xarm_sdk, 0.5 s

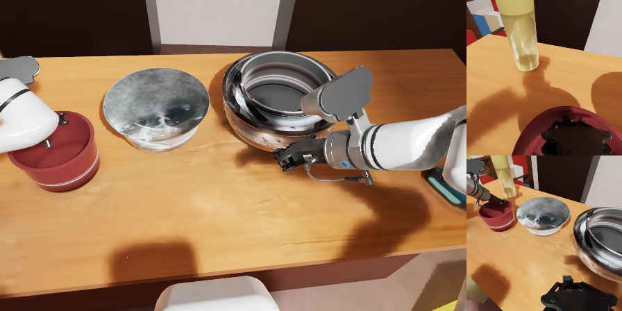R 376 -115 225, 52 42 -74, 62 -79 -1, 3. L 560 385 102, 58 32 -75, 44 -90 -4, 2. Camera 17 18 686, 61 -8 -79, -5 -100 6
right.set_servo_cartesian([376.4, -114.5, 224.9, -179.6, -41.9, 37.9])
right.set_gripper_position(43)
left.set_servo_cartesian([560.1, 385.3, 101.8, -177.0, -41.6, 23.9])
left.set_gripper_position(30)

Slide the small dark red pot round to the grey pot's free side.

right.set_servo_cartesian([376.4, -114.6, 224.8, -179.5, -41.9, 37.9])
right.set_gripper_position(46)
left.set_servo_cartesian([652.8, 407.3, 105.9, -168.8, -50.2, 10.9])
left.set_gripper_position(54)
